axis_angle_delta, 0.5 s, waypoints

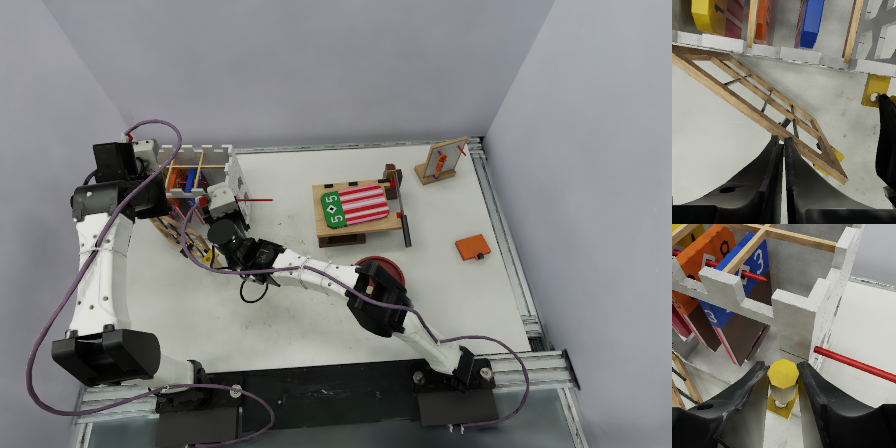R 399 232 219, 92 36 -14, 36 -93 -3, 19. L 373 344 281, 61 5 -79, 10 -99 1, 0. Camera -99 -21 995, 49 -3 -87, -7 -100 -1

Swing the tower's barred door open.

right position: 0.0 0.0 0.7; rotation: 0.89 -0.45 0.00 0.8; gripper: 0.0
left position: 2.9 -1.2 -3.0; rotation: -0.01 1.00 0.07 6.1; gripper: 0.0
